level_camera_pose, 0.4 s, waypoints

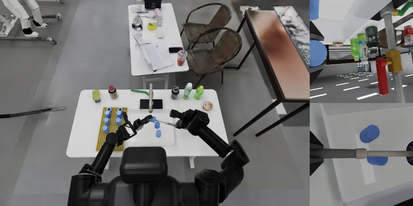R 179 1130 458, -33 94 7, 20 0 98, 15. L -19 1098 500, 81 12 57, 17 -99 -3, 40. Camera 1252, 1 87 49, 100 -1 0
R545783365467594507520500598015 L495774375581512557517401497040

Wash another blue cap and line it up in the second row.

R550783363467594507519500598000 L495774375581512557517401497022
